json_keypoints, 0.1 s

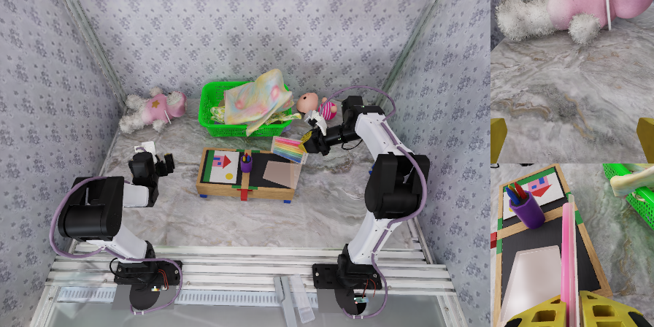R 371 -171 180, 12 81 -57, 93 -29 -21, 5. L 384 356 70, 87 24 -43, 25 -97 -4, 93. Camera -171 -8 869, 56 2 -83, 3 -100 -1
{"right": {"points": [356.2, -268.7, 248.8, 359.3, -167.6, 183.0, 382.4, -174.8, 177.8]}, "left": {"points": [279.7, 326.9, 122.1, 397.9, 301.3, 67.6, 369.8, 410.6, 72.3]}}

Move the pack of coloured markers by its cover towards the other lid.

{"right": {"points": [354.3, -270.9, 248.2, 361.5, -171.2, 181.2, 380.3, -177.0, 177.5]}, "left": {"points": [279.8, 326.9, 122.3, 398.0, 301.3, 67.8, 369.8, 410.6, 72.5]}}
